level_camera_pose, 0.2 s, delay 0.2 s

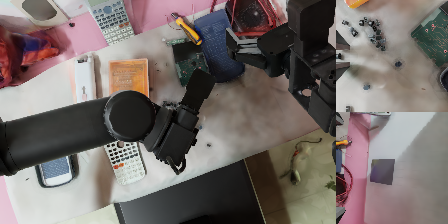R 145 541 199, -35 56 75, 90 -3 44, 107. L 12 741 -6, 0 100 1, 89 0 -45, 19. Camera 765, -1 100 6, 100 1 0
R536635300465556575590497544107 L503685249500600501589500455019

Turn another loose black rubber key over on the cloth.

L503687248500600500589500455020
